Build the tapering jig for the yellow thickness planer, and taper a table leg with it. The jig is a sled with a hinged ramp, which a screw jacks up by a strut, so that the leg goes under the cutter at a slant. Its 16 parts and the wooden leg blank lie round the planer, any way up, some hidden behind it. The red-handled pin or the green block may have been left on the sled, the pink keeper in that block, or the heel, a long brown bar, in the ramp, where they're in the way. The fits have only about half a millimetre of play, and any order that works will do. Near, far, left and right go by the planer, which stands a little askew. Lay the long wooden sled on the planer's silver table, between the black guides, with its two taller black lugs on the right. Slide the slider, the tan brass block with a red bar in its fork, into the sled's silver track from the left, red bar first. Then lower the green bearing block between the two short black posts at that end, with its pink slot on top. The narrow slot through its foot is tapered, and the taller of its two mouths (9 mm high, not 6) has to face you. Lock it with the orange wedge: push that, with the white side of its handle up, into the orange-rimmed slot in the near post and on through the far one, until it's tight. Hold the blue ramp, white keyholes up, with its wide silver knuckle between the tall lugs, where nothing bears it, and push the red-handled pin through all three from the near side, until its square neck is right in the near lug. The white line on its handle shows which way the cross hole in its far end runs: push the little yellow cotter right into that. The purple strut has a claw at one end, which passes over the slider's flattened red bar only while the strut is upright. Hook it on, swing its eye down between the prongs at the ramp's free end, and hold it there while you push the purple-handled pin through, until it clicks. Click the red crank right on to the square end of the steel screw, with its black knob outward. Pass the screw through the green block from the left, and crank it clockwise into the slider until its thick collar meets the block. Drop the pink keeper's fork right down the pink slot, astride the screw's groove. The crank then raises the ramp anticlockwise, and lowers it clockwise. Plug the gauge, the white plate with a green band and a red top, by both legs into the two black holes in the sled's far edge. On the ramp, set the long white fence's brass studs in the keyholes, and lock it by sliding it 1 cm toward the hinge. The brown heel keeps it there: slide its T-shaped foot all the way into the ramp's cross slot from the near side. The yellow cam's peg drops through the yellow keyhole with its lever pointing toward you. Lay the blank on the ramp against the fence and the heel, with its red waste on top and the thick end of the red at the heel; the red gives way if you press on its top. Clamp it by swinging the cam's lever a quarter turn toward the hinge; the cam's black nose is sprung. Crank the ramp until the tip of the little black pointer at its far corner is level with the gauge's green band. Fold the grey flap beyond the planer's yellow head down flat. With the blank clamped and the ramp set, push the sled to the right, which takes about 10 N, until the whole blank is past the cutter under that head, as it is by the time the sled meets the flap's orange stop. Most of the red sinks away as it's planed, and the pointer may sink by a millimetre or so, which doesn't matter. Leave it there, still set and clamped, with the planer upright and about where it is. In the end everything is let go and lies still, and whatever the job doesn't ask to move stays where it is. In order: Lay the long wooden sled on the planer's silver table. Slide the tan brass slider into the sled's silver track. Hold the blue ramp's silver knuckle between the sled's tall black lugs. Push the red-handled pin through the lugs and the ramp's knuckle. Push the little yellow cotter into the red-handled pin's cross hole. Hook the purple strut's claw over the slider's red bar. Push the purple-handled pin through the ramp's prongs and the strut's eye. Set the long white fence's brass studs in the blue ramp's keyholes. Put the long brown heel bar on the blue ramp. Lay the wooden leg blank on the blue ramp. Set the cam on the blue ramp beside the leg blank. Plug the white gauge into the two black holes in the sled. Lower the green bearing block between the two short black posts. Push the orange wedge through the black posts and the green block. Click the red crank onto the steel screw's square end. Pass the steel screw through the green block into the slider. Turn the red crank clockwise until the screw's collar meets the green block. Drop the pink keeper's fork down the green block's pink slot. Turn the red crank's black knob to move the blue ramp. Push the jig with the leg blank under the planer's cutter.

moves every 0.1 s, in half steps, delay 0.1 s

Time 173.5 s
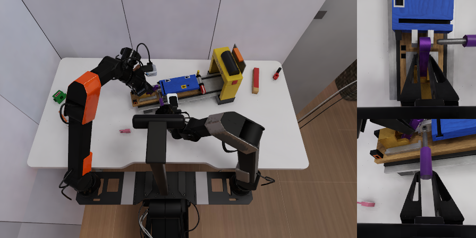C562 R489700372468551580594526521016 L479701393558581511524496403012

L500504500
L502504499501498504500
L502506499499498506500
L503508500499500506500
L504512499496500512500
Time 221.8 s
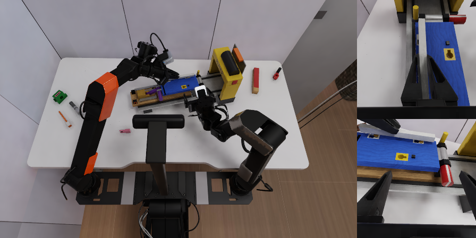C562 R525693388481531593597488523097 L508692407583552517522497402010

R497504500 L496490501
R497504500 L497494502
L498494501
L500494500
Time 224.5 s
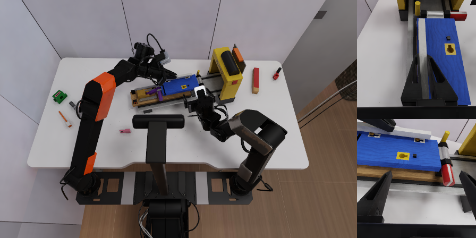C562 R524693388481531593596488524097 L505693407584552519523497403010

L502512499
L502510499
L502506499
L502504499
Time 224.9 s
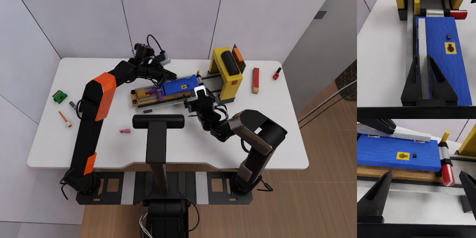C562 R524693388481531593596488524097 L505693407584551518523497403010

L503504500
L503504500
L502504499
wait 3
L501502502
hold
hold
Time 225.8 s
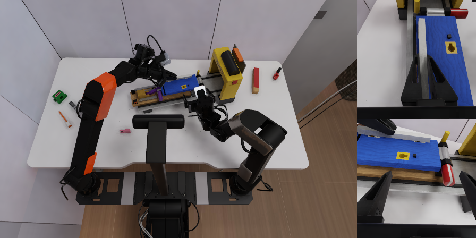C562 R524693388481531593596488524097 L505694407584552518523497403010

L500500500500498500491
L500502500
hold
L499502498
L497502500
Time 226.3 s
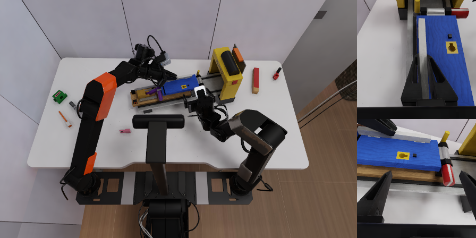C562 R524693388481531593596488524097 L505694407584551518523497403010

hold
L498502501
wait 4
L502502499498500501509
L504500499
L506500498
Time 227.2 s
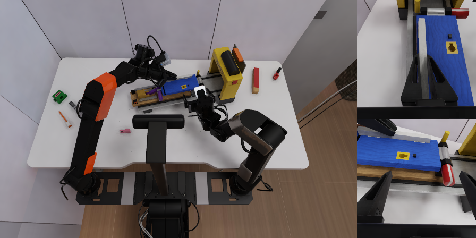C562 R524693388481531593596488524097 L505694407583552519523497403011

L506500498
L506502498
L508502497
L507502500
L506502501
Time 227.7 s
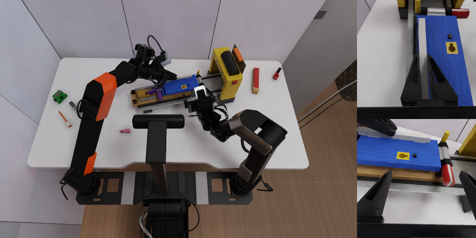C562 R524693388481531593596488524097 L505694407583552519524497403011

L505502504
L504500502
L507502500
L510502498
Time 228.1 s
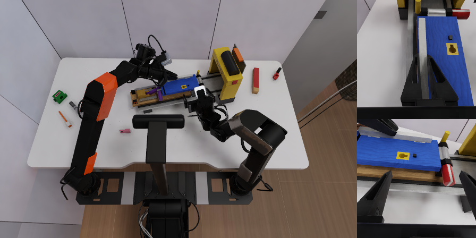C562 R524693388481531593596488524097 L506694407583552519524497403011

L512502499
L514502500
L516502501
L518502502
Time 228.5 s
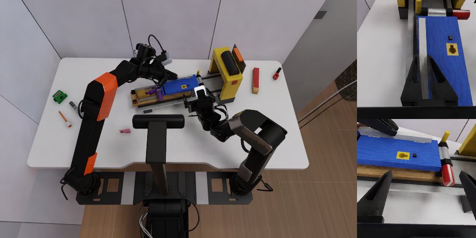C562 R524693388481531593596488524097 L506694407583553518524496403011

L518502502
L516502501
L509502499
L504502499
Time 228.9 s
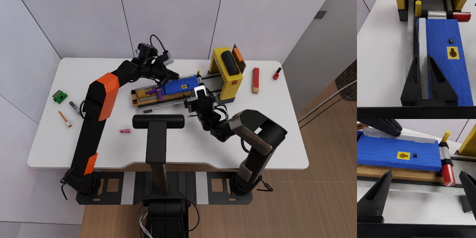C562 R524693388481531593596488524097 L508694408583552519524497403011

L504502499
L504502499
L504502499
L504502499
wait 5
L503500498500500497515
L503502498500500497515
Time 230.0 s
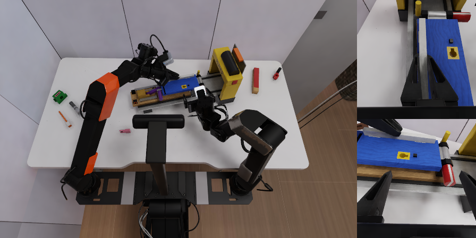C562 R524693388481531593596488524097 L508694408584551519524497403016

L498502497498500501508
L497496500
L498494501
hold
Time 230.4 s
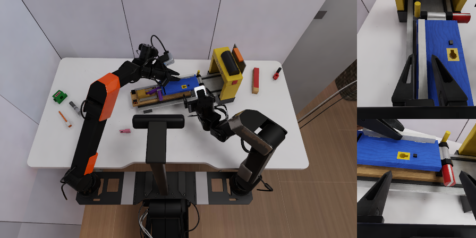C562 R524693388481531593596488524097 L509695408584552518523496403024

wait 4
L479490495
L460480491
L439468511498492504500
L430460529497484507500
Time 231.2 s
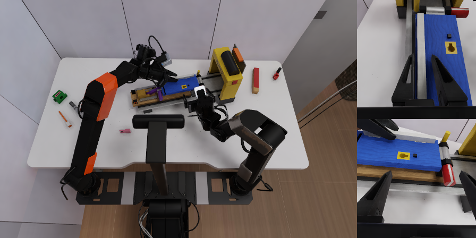C562 R524693388481531593596488524097 L503694407582554518525494403024

L430474539495478511515
L429488542492476513515
L440498537491480511509
L437508536491480511500
